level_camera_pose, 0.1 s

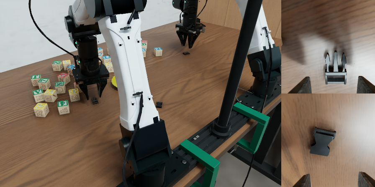R 211 404 983, 1 100 -7, 68 -6 -73, 38. L -152 428 615, -1 100 0, 92 1 38, 38. Camera 456, 0 56 83, 100 0 0
R553601496501600493568494427038 L462607404499600500592501538038

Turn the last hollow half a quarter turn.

R552599499501600498540498408037 L463610402500600498592500538037
